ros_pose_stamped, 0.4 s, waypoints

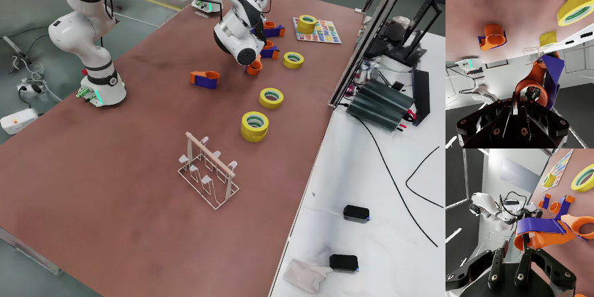R 440 -64 291, -43 88 -17, 41 2 -91, 42. L 416 -15 248, 3 -100 -2, 98 3 20, 7. Camera 851 -1134 873, -22 55 -80, 89 45 6
right_pose: {position: {x: 0.4399, y: -0.0644, z: 0.2912}, orientation: {x: -0.699, y: -0.312, z: 0.023, w: 0.642}}
right_gripper: {position: 0.0417}
left_pose: {position: {x: 0.4161, y: -0.0147, z: 0.2483}, orientation: {x: 0.546, y: 0.459, z: -0.433, w: 0.551}}
left_gripper: {position: 0.0075}

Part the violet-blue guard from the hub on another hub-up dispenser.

right_pose: {position: {x: 0.4582, y: -0.1004, z: 0.2994}, orientation: {x: -0.702, y: -0.319, z: 0.022, w: 0.636}}
left_pose: {position: {x: 0.4149, y: 0.0045, z: 0.2424}, orientation: {x: 0.595, y: 0.444, z: -0.387, w: 0.546}}
left_gripper: {position: 0.0001}
